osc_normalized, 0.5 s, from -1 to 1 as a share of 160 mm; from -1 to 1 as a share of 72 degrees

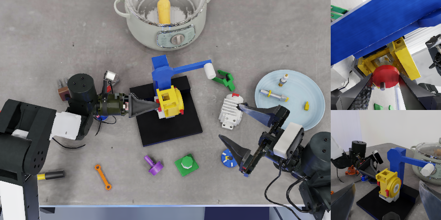R 262 -145 222, 61 78 -13, 79 -62 -3, 80. L 368 26 94, -1 -100 -3, -46 -2 89, 34. Camera 2 6 878, 41 -1 -91, -2 -100 0

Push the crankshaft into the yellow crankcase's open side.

[0.000, 0.000, 0.000, 0.000, 0.000, 0.000, -0.81, 0.021, -0.070, 0.003, 0.000, 0.000, 0.000, 1.00]
